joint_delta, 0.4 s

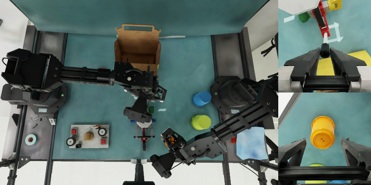R joints 37 13 15 0 62 -4, -230 -155 84, 1 -1 -100, 76 65 0, 65. L joints -3 27 -23 1 87 103, -22 -22 165, 2 2 -100, 28 96 3, 17. Camera -152 -1 784, 21 0 -98, 0 -100 0

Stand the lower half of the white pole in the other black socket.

R500500500500500500501 L499496460501533502483
